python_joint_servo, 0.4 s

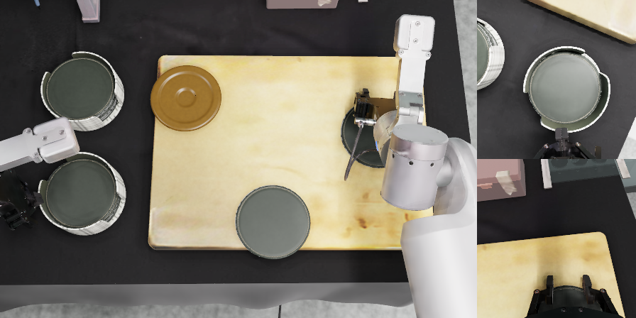R joints 8 44 -9 -95 63 50 -24, 511 -385 36, 65 -4 -76, -7 -100 -1, 39. L joints -96 43 124 -112 -87 46 8, 340 107 44, 11 -24 -97, -90 -43 0, 0. Camera 157 -201 873, 29 3 -96, 3 -100 -2
right.servo_j([0.132, 0.767, -0.156, -1.654, 1.095, 0.876, -0.425])
right.gripper.move(0.039)
left.servo_j([-1.676, 0.744, 2.156, -1.950, -1.527, 0.798, 0.138])
left.gripper.move(0.000)

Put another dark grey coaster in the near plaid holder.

right.servo_j([-0.088, 0.826, -0.063, -1.826, 1.161, 0.831, -0.482])
right.gripper.move(0.040)
